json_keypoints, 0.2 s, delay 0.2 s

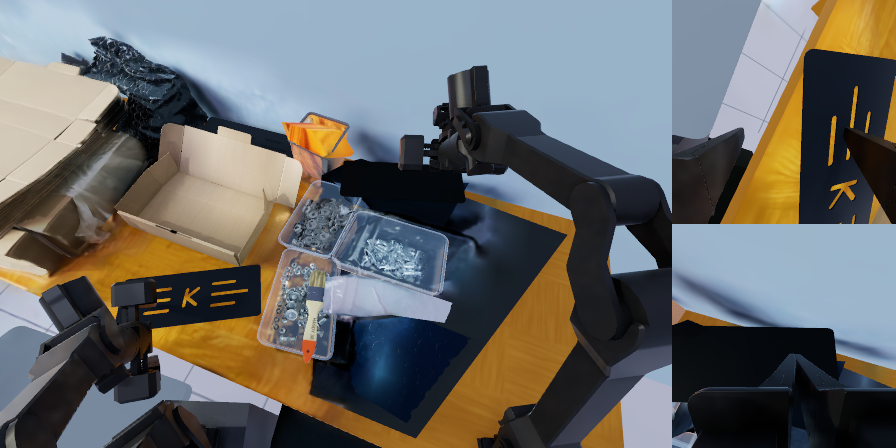R 496 -180 125, 59 -4 -81, -5 -100 2, 0. L 180 360 -6, 39 19 -90, 90 15 42, 86. Camera 22 18 617, 54 2 -84, 3 -100 0
{"right": {"points": [425.5, -175.4, 221.9, 496.8, -170.4, 125.1, 495.9, -190.3, 125.4]}, "left": {"points": [133.9, 337.1, 102.7, 227.6, 368.2, 16.5, 132.5, 352.3, -27.6]}}

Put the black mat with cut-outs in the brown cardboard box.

{"right": {"points": [425.7, -175.4, 222.1, 497.0, -170.2, 125.2, 496.1, -190.2, 125.6]}, "left": {"points": [129.1, 359.1, 102.0, 220.5, 389.3, 12.9, 124.2, 373.2, -28.4]}}
